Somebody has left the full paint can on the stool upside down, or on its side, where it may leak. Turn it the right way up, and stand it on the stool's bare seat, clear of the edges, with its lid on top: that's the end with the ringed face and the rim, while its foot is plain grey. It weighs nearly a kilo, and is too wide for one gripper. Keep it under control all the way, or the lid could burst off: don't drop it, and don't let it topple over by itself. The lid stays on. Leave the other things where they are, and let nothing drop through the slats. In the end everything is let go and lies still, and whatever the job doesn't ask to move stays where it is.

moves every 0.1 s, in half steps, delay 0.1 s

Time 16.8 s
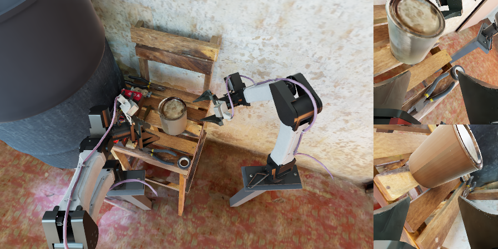C562 R512700370407524471463431562087 L471686342586529541550458424087

hold
hold
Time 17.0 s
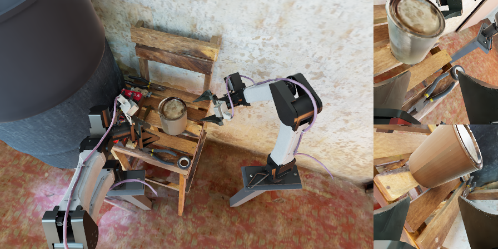C562 R512700370407524471463431562087 L471686342586529541550458424087

hold
hold
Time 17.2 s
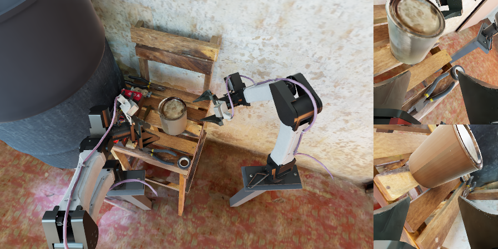C562 R512700370407524471463431562087 L471686342586529541550458424087

done
